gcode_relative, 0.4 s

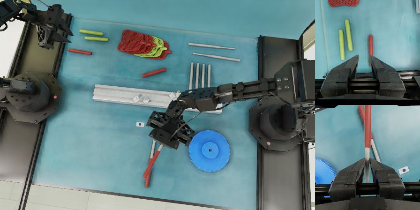R -125 -47 80, -50 22 -84, 35 93 3, 8. L 228 353 101, 8 -55 -83, -98 9 -15, 20. Camera -239 -27 897, 29 2 -96, 11 -99 1

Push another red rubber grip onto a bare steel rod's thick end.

T1 G91 G1 X-7.4 Y3.6 Z-12.3 A0.5 B0.2 C8.7 S0.0
T2 G91 G1 X1.6 Y2.4 Z-30.2 A0.1 B-0.9 C0.0 S19.0
